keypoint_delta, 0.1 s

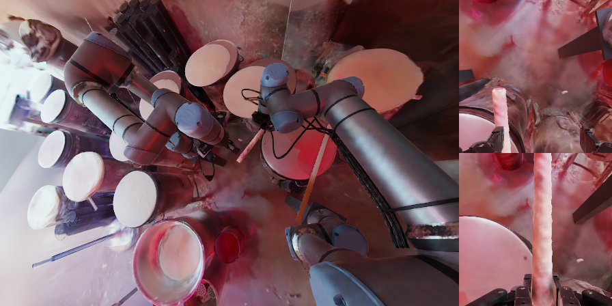R 20 640 253, -10 99 -13, -78 0 63, 26. L -141 552 167, 4 99 10, -73 -4 68, 88. Camera 1595, -23 95 20, 97 24 0

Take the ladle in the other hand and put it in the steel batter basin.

R500500500480500516520500484 L530534438515502504525493515
